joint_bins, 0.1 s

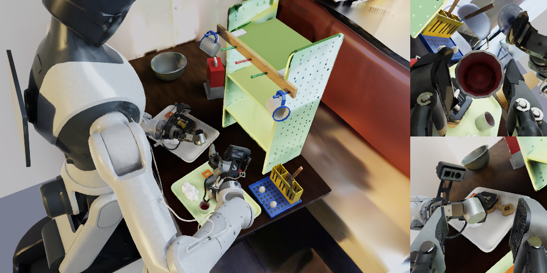R joints -85 -14 52 -105 -24 -49 -23, 321 -172 233, 35 94 6, 84 -28 -47, 61. L joints 102 -77 -56 -99 46 -28 8, 304 -51 167, 64 -75 13, -58 -36 73, 44. Camera -40 -735 1077, 31 57 -76, 88 -47 0

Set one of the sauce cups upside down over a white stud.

126 118 131 135 101 128 114 127 128 128 128 128 128 128 128 0
